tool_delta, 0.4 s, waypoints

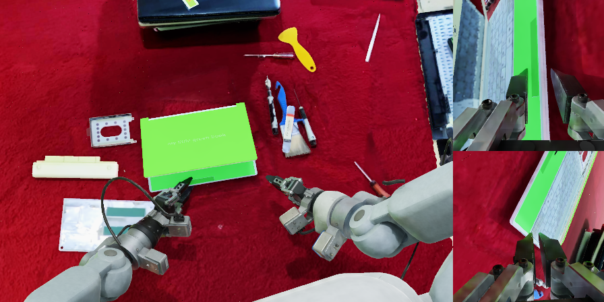R 96 1235 206, -62 65 45, -51 -76 39, 7. L -86 1306 207, 52 48 71, 9 79 -60, 22. Camera 1329, 0 98 21, 100 0 0

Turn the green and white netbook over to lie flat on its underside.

R500500500500500500499 L501506498499500500478
